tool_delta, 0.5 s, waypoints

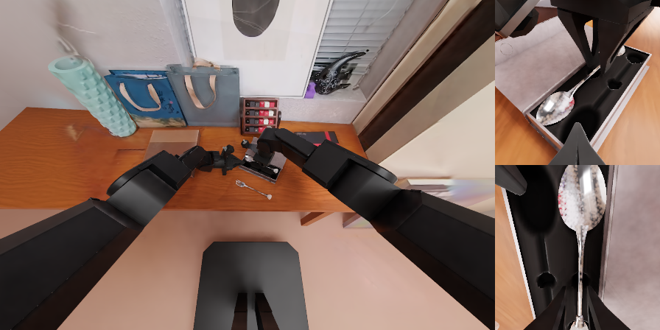R 74 610 362, 0 100 -1, 45 1 89, 17. L -22 615 369, 90 39 19, 20 0 -98, 0. Base. Camera 649, 0 86 50, 100 -1 0

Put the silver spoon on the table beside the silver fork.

R504499501500501500501 L495503499500498499500 B500500500
